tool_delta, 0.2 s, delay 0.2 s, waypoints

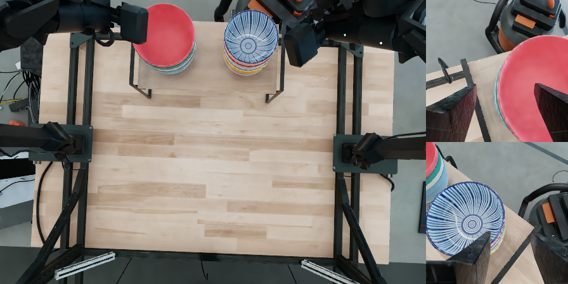R 171 449 252, -44 75 50, 79 5 61, 35. L -195 493 285, 30 83 46, 92 -14 -35, 51. Camera 799, -1 100 2, 100 1 0

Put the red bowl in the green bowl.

R500500500499500500501 L488489450500500500508
